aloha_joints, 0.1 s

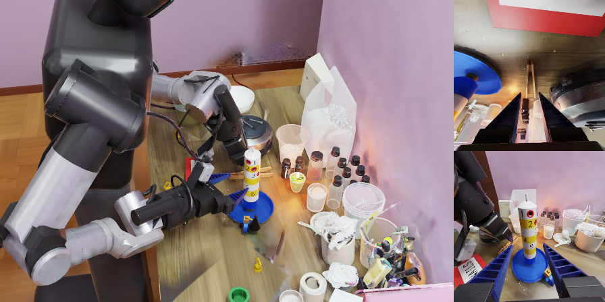R joints 28 -29 39 -117 -29 -11 -118, 264 -42 135, 84 53 -14, 53 -85 -1, 65. L joints -12 18 -36 -117 0 90 -134, 328 108 40, 35 0 -94, -1 100 0, 39. Camera 104 -983 1110, 11 73 -67, 99 -14 0
[-0.204, 0.317, -0.620, -2.046, 0.001, 1.579, -2.341, 0.37, 0.484, -0.506, 0.681, -2.040, -0.499, -0.196, -2.056, 0.63]

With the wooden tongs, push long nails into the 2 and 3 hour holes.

[-0.204, 0.317, -0.619, -2.004, 0.002, 1.538, -2.340, 0.39, 0.484, -0.506, 0.681, -2.040, -0.499, -0.196, -2.057, 0.62]
